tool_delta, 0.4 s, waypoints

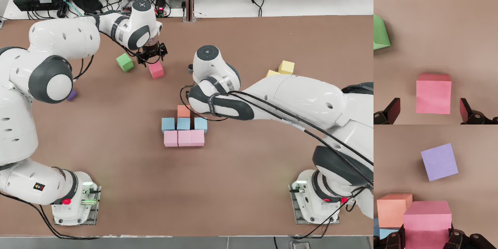R 58 911 447, -1 100 -1, 100 1 2, 53. L -178 950 699, -2 100 1, 91 2 42, 86. Camera 1039, -1 94 35, 100 1 0

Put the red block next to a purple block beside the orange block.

R504495529499501500459 L499506518498497502500
